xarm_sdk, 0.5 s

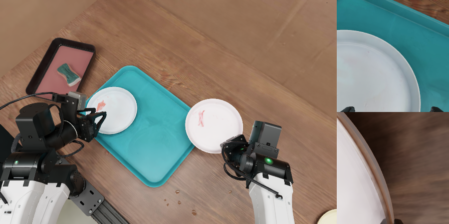R 390 -50 82, 20 33 -92, -33 -86 -38, 3. L 207 316 147, 83 7 -55, 26 -92 28, 42. Camera 167 7 761, 27 23 -93, 65 -76 0
right.set_servo_cartesian([390.3, -50.0, 82.0, -157.6, -3.8, -22.6])
right.set_gripper_position(23)
left.set_servo_cartesian([206.9, 316.5, 146.6, 152.6, -51.8, 37.9])
left.set_gripper_position(379)

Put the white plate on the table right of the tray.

right.set_servo_cartesian([376.0, -123.0, 86.1, -157.3, -2.4, -30.0])
right.set_gripper_position(0)
left.set_servo_cartesian([199.0, 340.7, 149.4, 152.5, -41.7, 39.7])
left.set_gripper_position(381)
